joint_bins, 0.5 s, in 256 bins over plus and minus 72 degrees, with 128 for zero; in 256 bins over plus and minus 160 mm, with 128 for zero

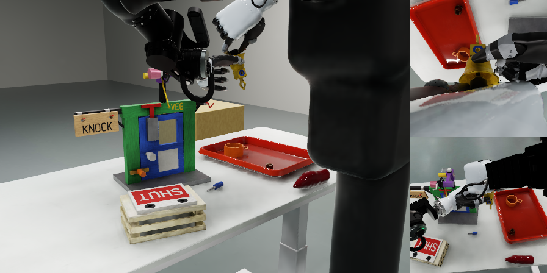R joints 116 -30 -5 112 -113 40 2, 382 -35 354, 40 -25 -88, 22 96 -17, 21, tips -29 106 192, -37 159 215, -42 112 160, -63 117 152, -84 123 145. L joints -75 32 14 -100 2 16 -25, 372 -38 329, -20 -95 22, 94 -25 -22, 37, tips 22 115 189, 23 188 198, 32 129 148, 54 134 141, 75 138 136. Camera -334 658 391, 74 -62 -25, -64 -77 0

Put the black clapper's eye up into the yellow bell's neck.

128 128 128 128 128 128 127 89 128 127 128 128 130 128 128 128 128 128 128 128 128 128 128 128 128 128 128 128 128 128 0 128 128 128 128 128 128 128 128 128 128 128 128 128 128 128
